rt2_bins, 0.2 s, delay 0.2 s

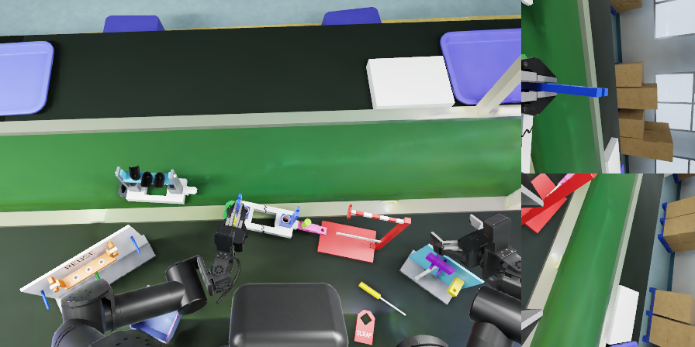R 354 -427 252, 75 33 -57, 40 -92 -1, 107. L 432 109 125, 96 -18 -23, -19 -98 -1, 10. Camera 76 23 1252, 38 2 -92, 1 -100 -2

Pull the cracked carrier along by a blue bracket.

0 128 128 128 128 128 128 0 110 117 124 128 129 117 255
